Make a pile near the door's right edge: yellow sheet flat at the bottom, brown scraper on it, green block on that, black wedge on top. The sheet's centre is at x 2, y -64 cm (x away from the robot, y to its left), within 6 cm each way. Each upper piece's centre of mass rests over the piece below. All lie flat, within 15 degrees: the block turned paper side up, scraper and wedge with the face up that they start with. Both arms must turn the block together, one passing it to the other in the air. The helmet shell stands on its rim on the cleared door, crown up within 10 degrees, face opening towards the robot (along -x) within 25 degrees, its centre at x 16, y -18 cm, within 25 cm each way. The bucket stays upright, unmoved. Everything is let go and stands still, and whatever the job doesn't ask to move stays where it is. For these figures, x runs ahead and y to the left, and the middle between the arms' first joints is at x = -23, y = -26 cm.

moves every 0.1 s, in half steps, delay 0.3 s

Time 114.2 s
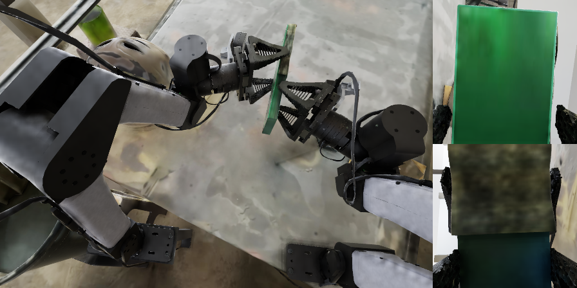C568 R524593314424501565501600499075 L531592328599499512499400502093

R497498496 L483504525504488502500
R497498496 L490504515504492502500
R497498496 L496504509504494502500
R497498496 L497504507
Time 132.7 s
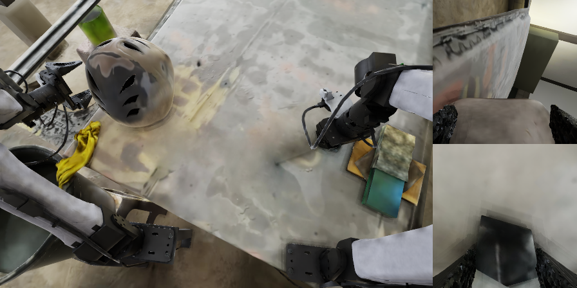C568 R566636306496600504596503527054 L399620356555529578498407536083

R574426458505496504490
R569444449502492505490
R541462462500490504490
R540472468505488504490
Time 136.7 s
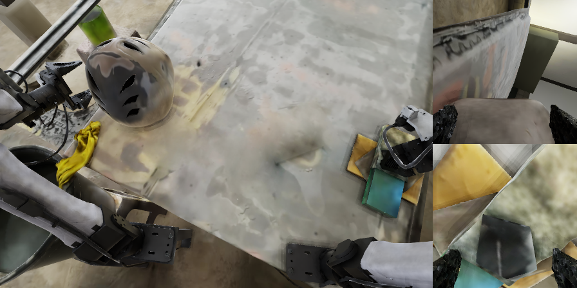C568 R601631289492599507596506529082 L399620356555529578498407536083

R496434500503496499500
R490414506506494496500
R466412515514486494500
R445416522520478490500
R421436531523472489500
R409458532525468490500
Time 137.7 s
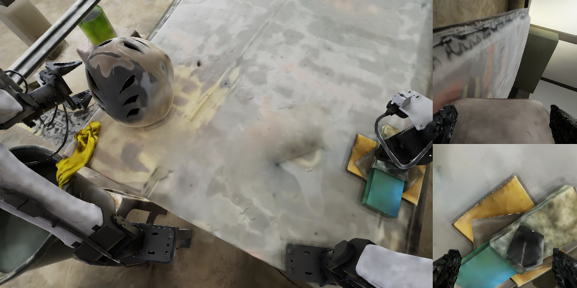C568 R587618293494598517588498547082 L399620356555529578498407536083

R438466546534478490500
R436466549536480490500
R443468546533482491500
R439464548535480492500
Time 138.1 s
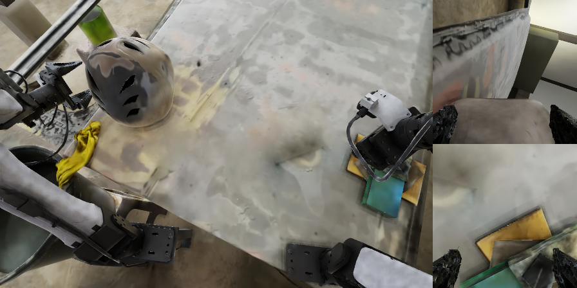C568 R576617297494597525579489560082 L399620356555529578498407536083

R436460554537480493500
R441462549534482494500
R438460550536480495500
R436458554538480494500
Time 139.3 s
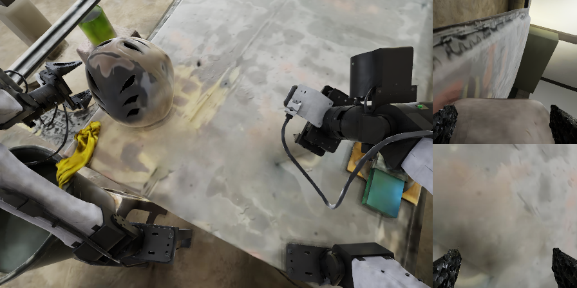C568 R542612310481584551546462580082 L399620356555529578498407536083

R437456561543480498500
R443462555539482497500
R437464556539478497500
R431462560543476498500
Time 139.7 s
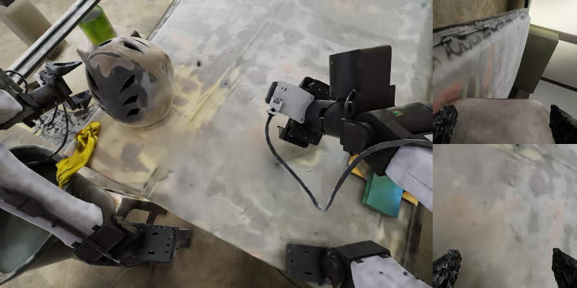C568 R529608316472575559534450580082 L399620356555529578498407536083

R439462557540480499500
R433462557541478502500
R425458559544476506500
R430458553541476507500
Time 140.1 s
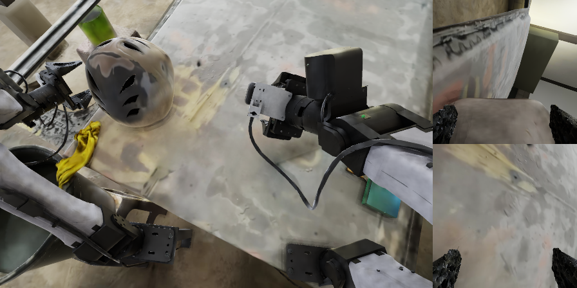C568 R521608320465570563524442578082 L399620356555529578498407536083

R422460551543474507500
R415458552545470508500
R421458549542474509500
R417460549541472511500
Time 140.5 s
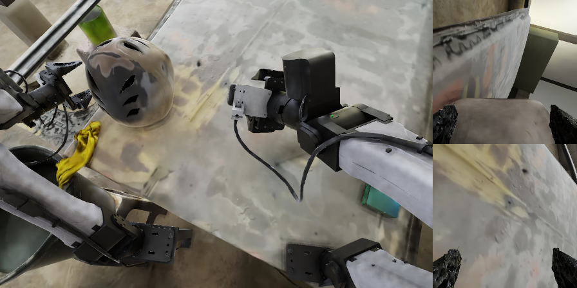C568 R511608325458562566515433573082 L399620356555529578498407536083

R410452552547470514500
R418450550544472515500
R410448552546470515500
R405438559550468520500
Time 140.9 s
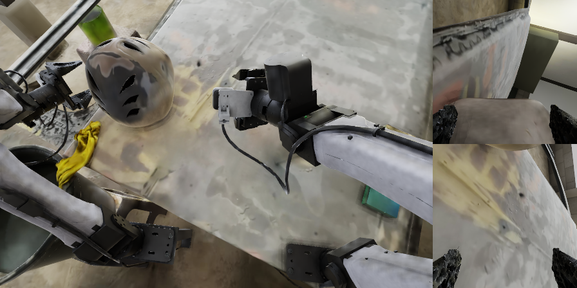C568 R501612330448555565505426567082 L399620356555529578498407536083

R411432557549472519500
R408440553549470519500
R410440550549472519500
R412444549548472521500
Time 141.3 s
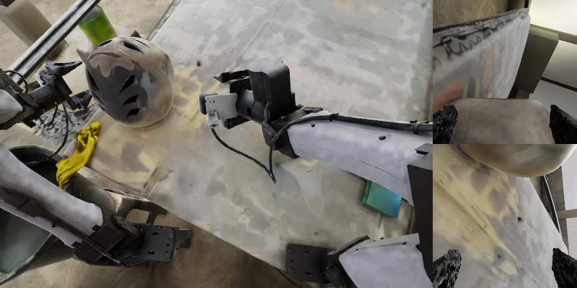C568 R490616334437547562498419559082 L399620356555529578498407536083

R434444535538480518500
R443442530536482517500
R448438530534484516500
R447444532534484516500
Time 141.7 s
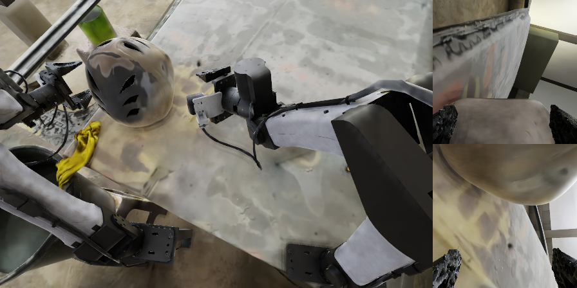C568 R480618338428538558494413549082 L399620356555529578498407536083

R452454526529486514500
R458458522527488513500
R462454519524490514500
R464454520523492513500
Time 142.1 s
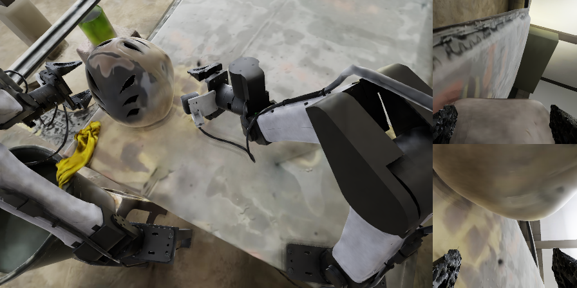C568 R475617341423531555494409542082 L399620356555529578498407536083

R464456520523492513500
R464458520523492513500
R468458520521494512500
R474458517519496511500
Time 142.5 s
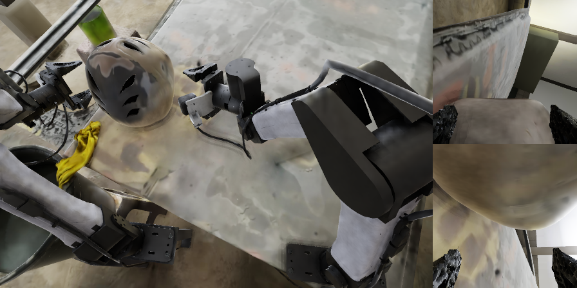C568 R472618342420528553494408538082 L399620356555529578498407536083

R480454515517496510500
R480454515517498510500
R481456515515498510500
R481456515515498510500
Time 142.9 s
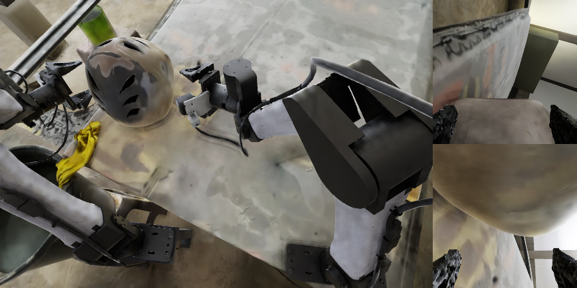C568 R471618343419526552494407536082 L399620356555529578498407536083

R485462513514500509500
R491478505509500504500
R497492501
hold
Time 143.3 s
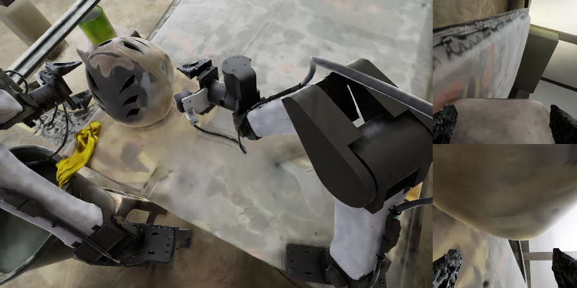C568 R469613344418521553496405531082 L399620356555529578498407536083

R503502504
R503502504
R499504502 L504500500
R496502503 L507500499
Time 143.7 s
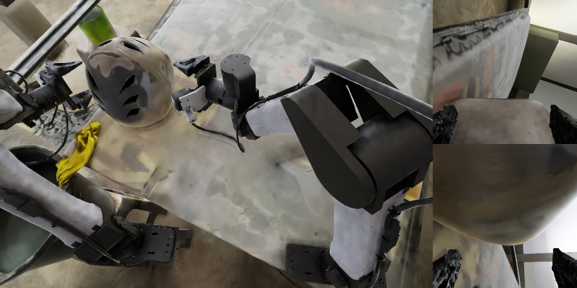C568 R468612344417519553497404529082 L399620356555529578498407536083

R489502504 L519498498
R482502505 L526496497
R476504504500504500500 L536488499504502502500
R476506504498506499500 L542476505507504503500
R477506502498506499500 L539468506509504504500
R480502504497506501500 L538468505507504503500
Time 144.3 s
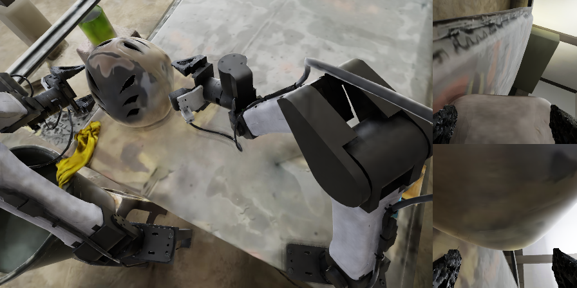C568 R465612344416518551497404528082 L403624354556530577495408539083

R481500502497504501500 L532472502506506501500
R478498496497500501500 L539474501506510496500
R476496486496498503500 L551472496506514492500
R474492481498494504500 L561472489503518488500
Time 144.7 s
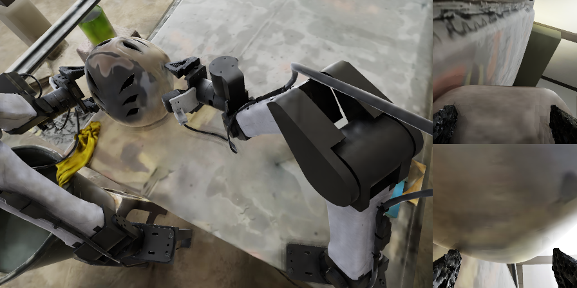C568 R462613344417518552497404528082 L407623354556530577497408538083

R480490473498492504500 L571470481502520486500
R483488465498488504500 L584468474502522481500
R497486456497486505500 L596464462503524479500
R508484446499484506500 L611462454502528477500
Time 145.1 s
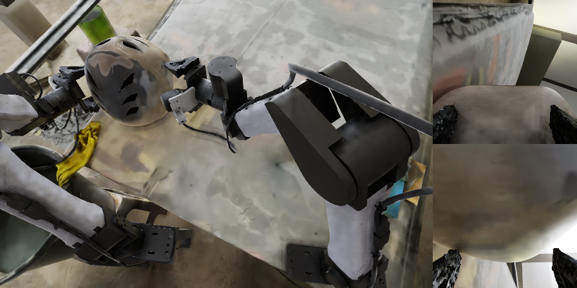C568 R462613344417518553497404528082 L407623354554531579499407537083

R520478436499482506500 L624458446501530474500
R523458433505480509500 L626458441501530474500
R523454425503474508500 L631454434500532471500
R520450416504468511500 L630452434502532472500
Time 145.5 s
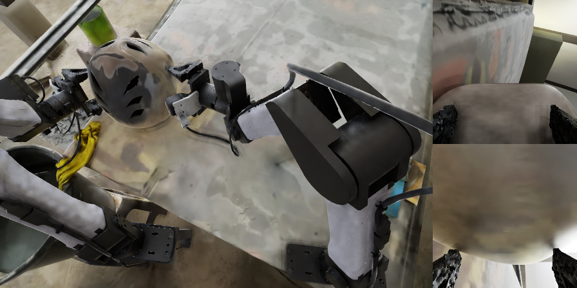C568 R466616343418519554497404529082 L412622350552532579501407537083

R517448413503464512500 L631450434501532474500
R516446410500462513500 L631448434499532475500
R515446414495460515500 L630448443493530477500
R511446417488458516500 L628450446486530478500
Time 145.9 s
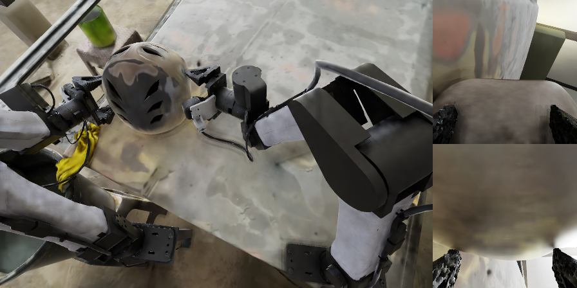C568 R477616339419520554497405531082 L422621341554533578500408539083

R506452423481458517500 L622458454476528475500
R503462424472458517500 L619468455467526475500
R502472426464458516500 L615480455459524474500
R502474426459460516500 L615484455453522473500
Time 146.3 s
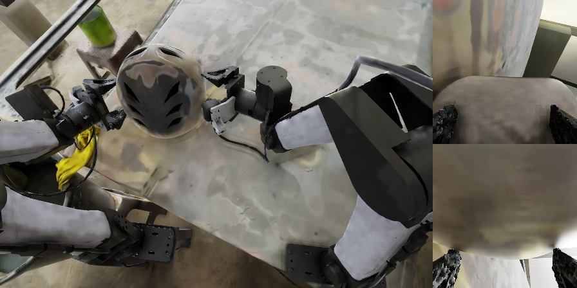C568 R487614337417519552499406534082 L432616336554537575504409542083

R502468428456460517500 L612478461453522473500
R498460430457460519500 L608472465455520474500
R494456433459460520500 L604468468456518472500
R489452439459460520500 L599466470458516473500
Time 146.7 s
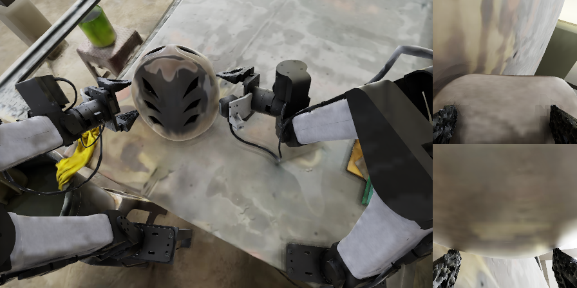C568 R496617336415526546501414550082 L441617333554551567506419558083

R482448445461462521500 L593464478458516473500
R476444448461464521500 L586462483458516473500
R468444456461466521500 L577466493456516472500
R461446457458466522500 L572476497452514470500
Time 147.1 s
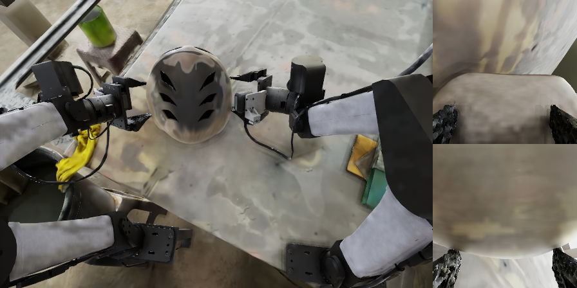C568 R503620336414532538502426567082 L449618332554564555507431572083

R457452460456466523500 L566486501450514469500
R456462463454468522500 L565486498449514469500
R458474467451472523500 L565486498449514469500
R468494469445478518500 L563490495448514470500
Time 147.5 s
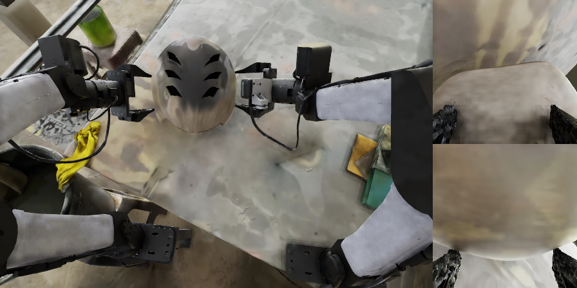C568 R504618338412536532502437577082 L450616336553572545506444582083

R473504469441482516500 L559502488446512474500
R477506474438486513500 L553510486444512478500
R483514476438488510500 L549518481441510480500
R487524476434490508500 L547524480439510484500
